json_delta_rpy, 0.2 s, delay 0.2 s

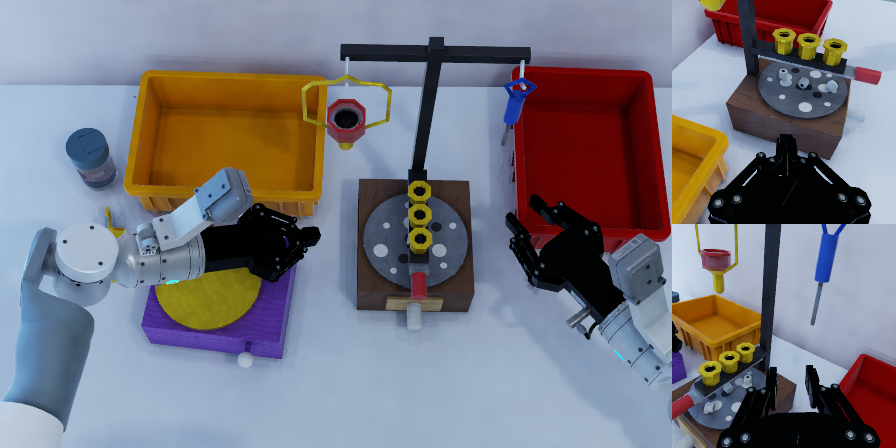R 548 -98 177, 79 60 -6, 61 -78 14, 27. L 554 133 98, 32 -88 -34, -94 -34 0, 0. Camera 97 94 1056, 44 1 -90, 3 -100 0

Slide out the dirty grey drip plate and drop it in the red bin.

{"right": {"position": {"x": 0.1, "y": 0.5, "z": 0.2}, "rotation": {"roll": -11.6, "pitch": -8.9, "yaw": 2.0}, "grip": 0.36}, "left": {"position": {"x": 5.7, "y": -20.0, "z": -9.6}}}
